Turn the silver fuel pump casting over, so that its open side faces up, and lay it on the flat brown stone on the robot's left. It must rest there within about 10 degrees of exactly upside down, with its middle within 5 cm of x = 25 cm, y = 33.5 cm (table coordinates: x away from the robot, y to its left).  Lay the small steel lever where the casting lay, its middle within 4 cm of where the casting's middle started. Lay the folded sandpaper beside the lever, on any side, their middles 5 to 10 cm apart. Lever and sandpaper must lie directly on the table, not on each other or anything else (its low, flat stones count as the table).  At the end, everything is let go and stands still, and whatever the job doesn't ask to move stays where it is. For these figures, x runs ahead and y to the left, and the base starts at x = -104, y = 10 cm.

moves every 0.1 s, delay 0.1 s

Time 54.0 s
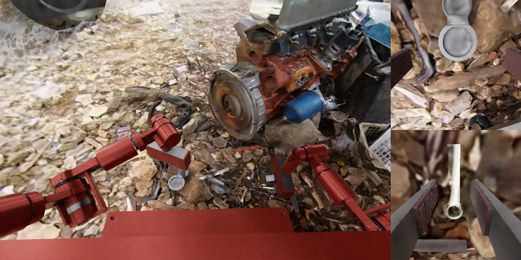C552 R587720332501600500508500600034e609628271 L474683338503600497591496458093e423607294 E500552

R500498500
hold
R500500500
R500501500
R501501500500500500495
R500500500500500500495
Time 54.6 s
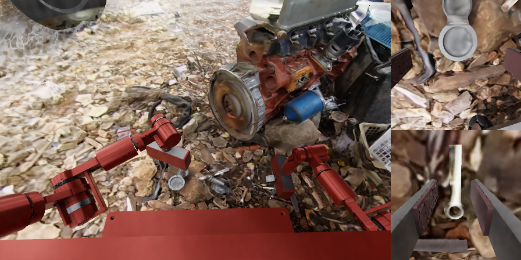C552 R587720332501600499508501600032e609628271 L474683338503600497591496458093e423607294 E500552

R500500500500500500490
R500500500500500500490
R500500500500500500490
R500501500500500500490
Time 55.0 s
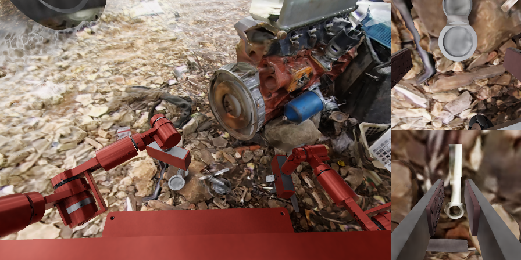C552 R587720332501600499508501600020e609628271 L474683338503600497591496458093e423607294 E500552

R500500500500500500491
R500500500500500500495
R500500500500500500495
R500501500500500500495
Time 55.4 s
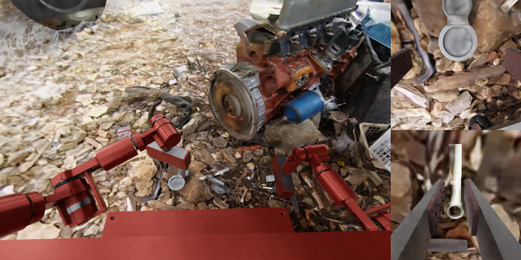C552 R587720332501600499508501600020e609628271 L474683338503600497591496458093e423607294 E500552

R500501500500500500505
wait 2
R499494500
R500488500
R499479500500501500500
R498471500500502500500
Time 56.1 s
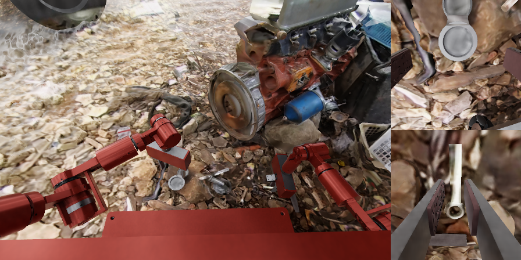C552 R587716332501600499508501600020e609628271 L474683338503600497591496458093e423607294 E500552

R484475502500510501500
R471481503501518502500
R464490503501519502500
R463498503501520502500
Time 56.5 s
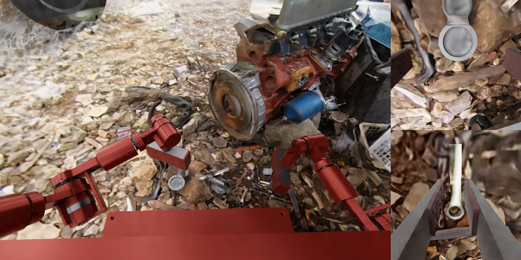C552 R578707333499600500527500596020e606628271 L474683338503600497591496458093e423607294 E500552

R461500503501521502500
R461500503501521502500
R461501503501521502500
R461502503501521502500
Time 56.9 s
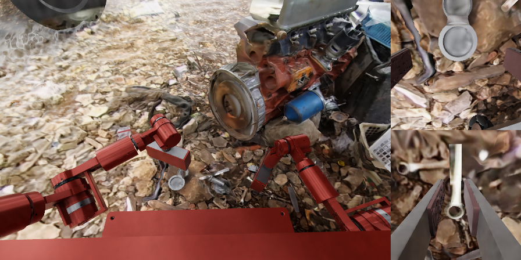C552 R562706334497600502557500582020e594629271 L474683338503600497591496458093e423607294 E500552

R471512502501515501500
R481523502501510501500
R491523501501505501500
R498519500
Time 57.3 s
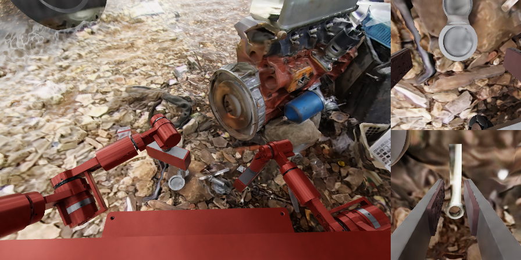C552 R551713334496600505573500568020e586628271 L473683338503600497591496458093e423607294 E500552

R500513500
R500508500
R500504500
hold
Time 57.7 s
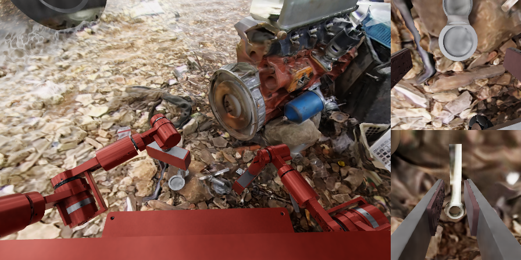C552 R551718334495600505573500568020e585628271 L474683338503600497591496458093e423607294 E500552

hold
hold
R500502500
R500503500
R500504500
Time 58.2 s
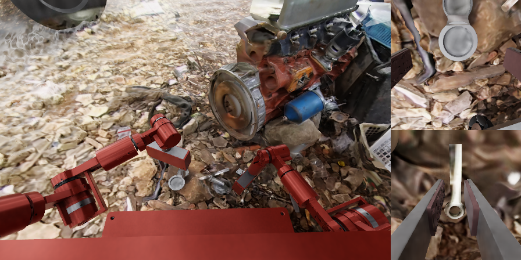C552 R551719334496600505573500568020e585628272 L474683338503600497591496458093e423607294 E500552

R500504500
R500503500499500499500
R500502500
R500500500
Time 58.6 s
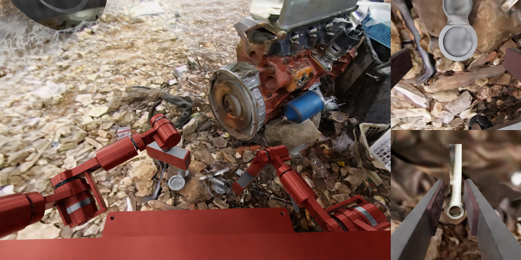C552 R551720334496600504573500568020e584627272 L474683338503600497591496458093e423607294 E500552

R500500500
hold
hold
R500500500500500500516
R500500500500500500516
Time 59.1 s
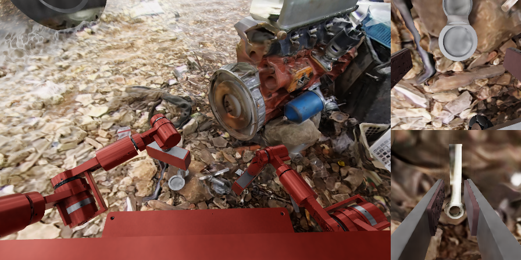C552 R551720334496600504573500568025e584627273 L474683338503600497591496458093e423607294 E500552

R500501500500500500505
hold
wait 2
R500493500
R500485500
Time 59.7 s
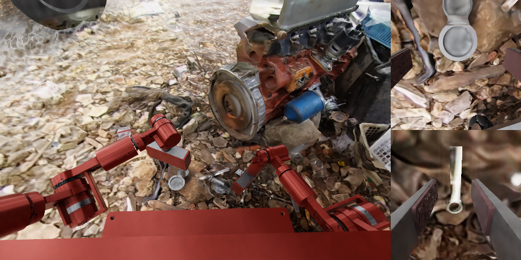C552 R551720334496600504573500568035e584627272 L474683338503600497591496458093e423607294 E500552

R506475499500502500500
R511468498499504500500
R530477496499511500500
R547487494499517500500
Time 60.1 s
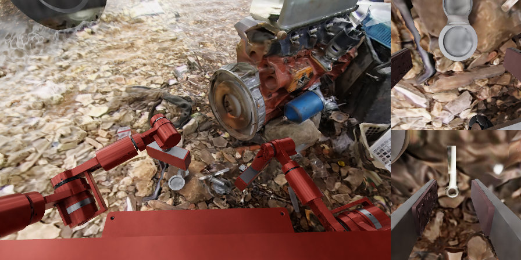C552 R555708334496600504577500564035e588629270 L474683338503600497591496458093e423607294 E500552

R555496492498519500500
R556500493498520500500
R557501493498520499505
R556500493498519500505
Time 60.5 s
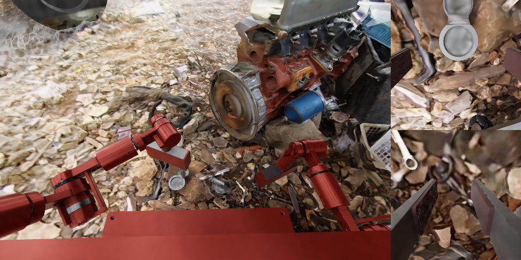C552 R578706331497600502592502539036e599631265 L474683338503600497591496458093e423607294 E500552

R555501493498519500500
R555501493498520500500
R546509494498516500500
R536517495498513500500
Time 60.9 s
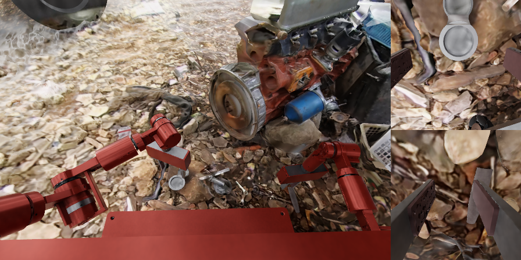C552 R602707329498600500599502511039e609631262 L474683338503600497591496458093e423607294 E500552

R519520497499507500500
R506521500
R501515500
R500510499
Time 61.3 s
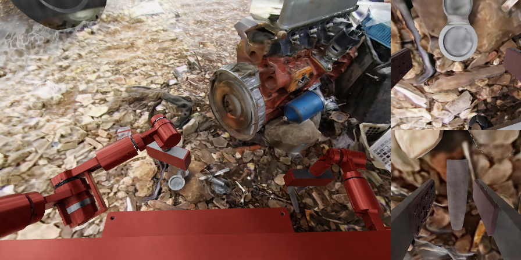C552 R609716328498600499600502501039e612630262 L474683338503600497591496458093e423607294 E500552

R500505500
hold
hold
hold
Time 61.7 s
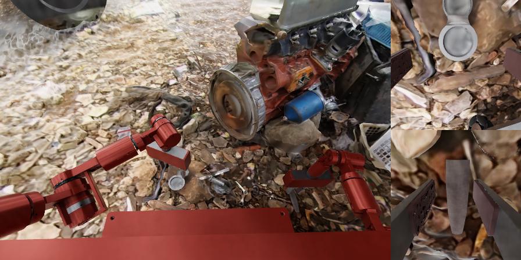C552 R609717328498600499600502502039e612630262 L474683338503600497591496458093e423607294 E500552

R500502500501500500500
R500504501502500500500
R500504500502500500500
R501504500502500500500
R501504500
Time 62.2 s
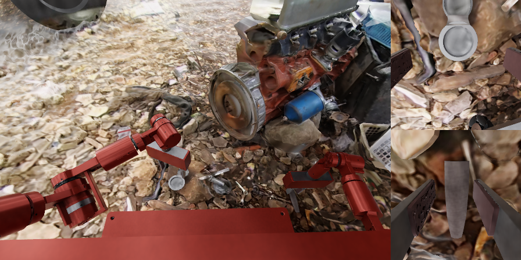C552 R609719328498600501600502502039e612631260 L474683338503600497591496458093e423607294 E500552

R501504500503500500500
R501504500504500500500
R501504499503500500500
R501503500503500500500
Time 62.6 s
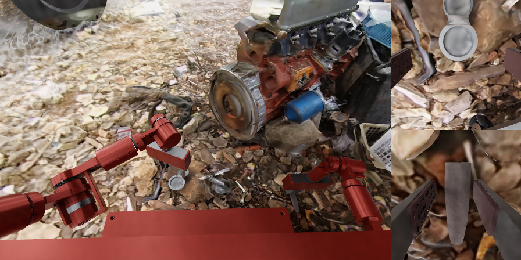C552 R609720328498600506600502502039e612632257 L474683338503600497591496458093e423607294 E500552

R501503500504500500500
R501503500
R501503499
R500503500
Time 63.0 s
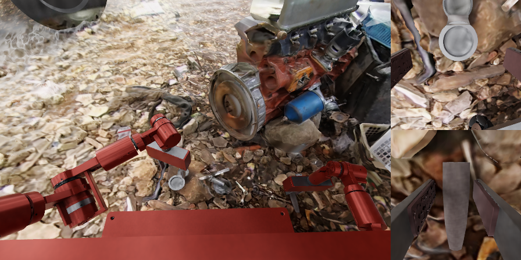C552 R609721328498599510600502502039e612632254 L474683338503600497591496458093e423607294 E500552

R500503501
R500500500
R500500500
hold
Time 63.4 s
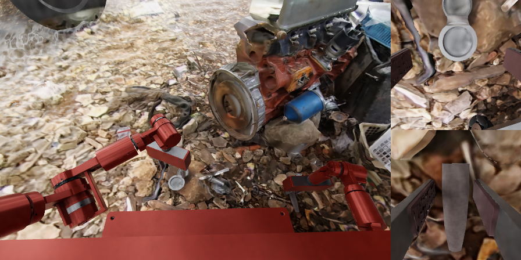C552 R609722329497599510600503503040e612632254 L474683338503600497591496458093e423607294 E500552

R500499500
hold
hold
hold
R500501499
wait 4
R500501500
R500501501
R501501501
hold
hold
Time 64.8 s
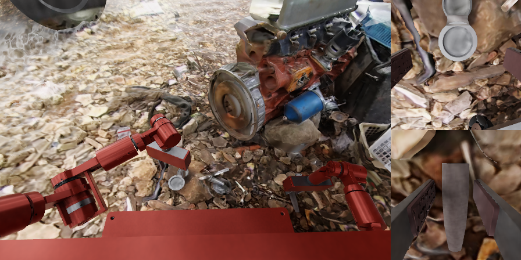C552 R609722329497599510600503503040e612632254 L474683338503600497591496458093e423607294 E500552

hold
R500500500500500500495
R500501500500500500495
R501501500500500500495
R500500500500500500495
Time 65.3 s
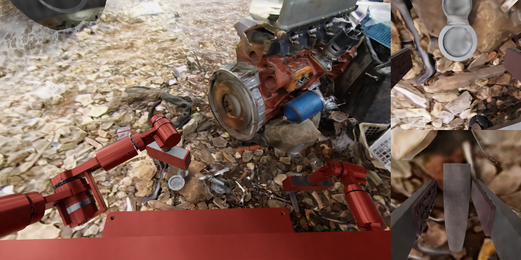C552 R609722329497599510600503503036e612632254 L474683338503600497591496458093e423607294 E500552

R500500501500500500495
R500500500500500500495
R500500500500500500495
R501501500500500500495
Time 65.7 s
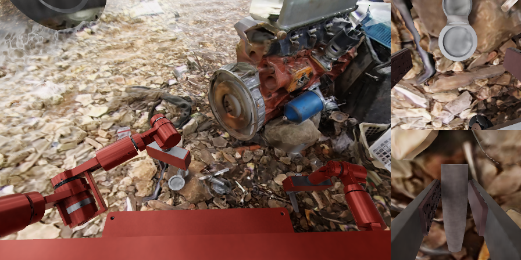C552 R609721329497599510600503503028e612632254 L474683338503600497591496458093e423607294 E500552

R500500500500500500495
R500500500500500500495
R500500500500500500507
hold
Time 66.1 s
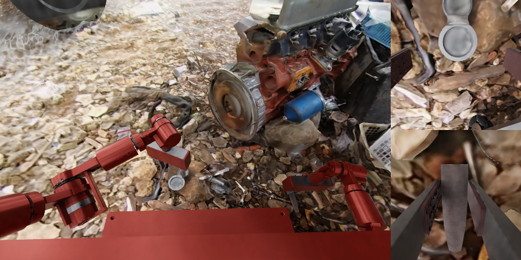C552 R609721329497599510600503503027e612632254 L474683338503600497591496458093e423607294 E500552

hold
hold
R500500500504500500500
R500499500508500500500
R500499500511501500500
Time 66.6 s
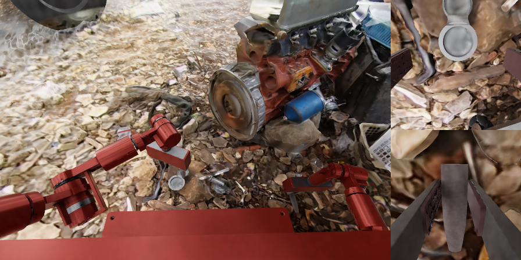C552 R609721329497599514600503503027e612633251 L474683338503600497591496458093e423607294 E500552

R501500500513501500500
R501500500511500500500
R500500500509500500500
R500494500505500500500
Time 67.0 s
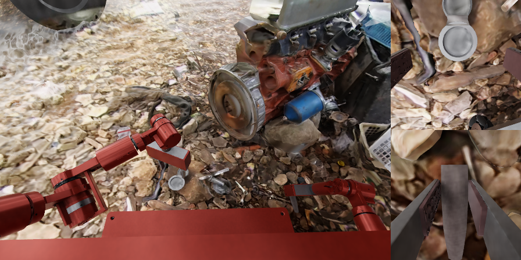C552 R609721329496595531600503503028e613634239 L474683338503600497591496458093e423607294 E500552

R500488499
R499477500
R497468501500499500500
R481473508498493498500
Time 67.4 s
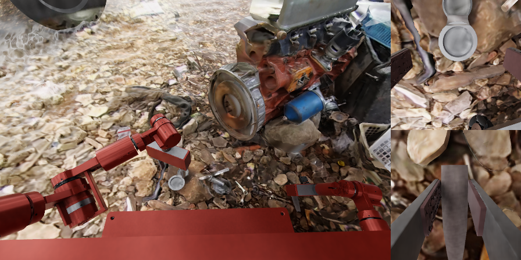C552 R608713329496594534600503503027e613634237 L474683338503600497591496458093e423607294 E500552

R466480515496488497500
R457489519496486497500
R455497521496485496500
R453499521496484496500
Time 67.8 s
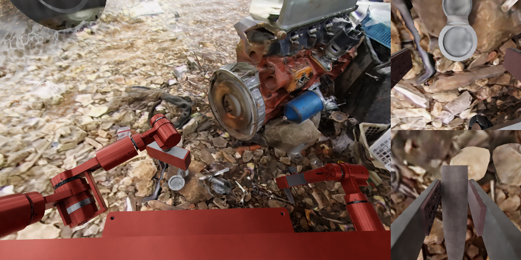C552 R594706335495596528598499521027e609634247 L474683338503600497591496458093e423607294 E500552

R454498522496484496500
R454500521495485496500
R453500521496485496500
R462507518497488497500
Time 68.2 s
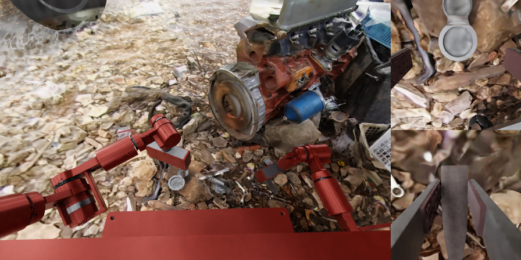C552 R574707343496598519590495543027e598632263 L474683338503600497591496458093e423607294 E500552

R471515514497491498500
R485518508499495499500
R495518503
R500515500
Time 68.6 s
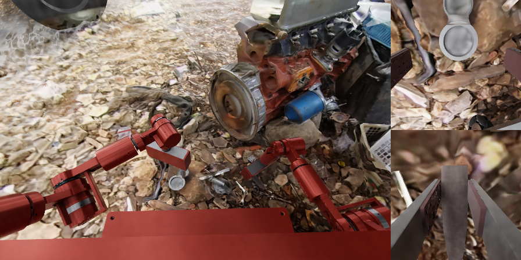C552 R564713348497599516584494553027e590628273 L474683338503600497591496458093e423607294 E500552

R500509500
R500504500
hold
hold
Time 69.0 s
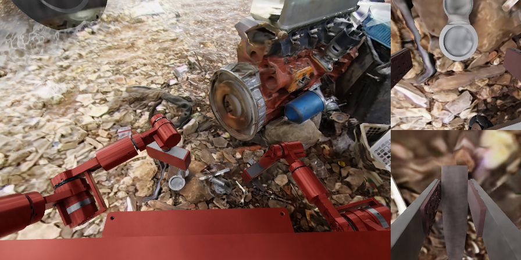C552 R564717347497599516584494553027e590628273 L474683338503600497591496458093e423607294 E500552

hold
R499502501
R499504501
R500504500499499500500
R500503500
